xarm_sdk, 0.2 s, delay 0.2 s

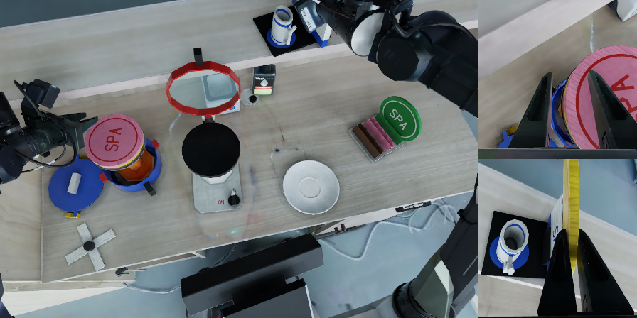R 531 -269 419, 92 -12 -37, 5 -90 43, 6. L 554 209 195, 54 -61 -58, -68 -72 13, 29. Camera 140 0 792, 34 -12 -93, -32 -95 0
right.set_servo_cartesian([530.5, -269.5, 418.6, 130.6, -55.7, 47.3])
right.set_gripper_position(50)
left.set_servo_cartesian([553.8, 208.7, 195.5, 167.7, -53.3, -33.2])
left.set_gripper_position(233)

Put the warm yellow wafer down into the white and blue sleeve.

right.set_servo_cartesian([531.0, -298.4, 420.3, 161.2, -64.4, 20.6])
right.set_gripper_position(19)
left.set_gripper_position(228)
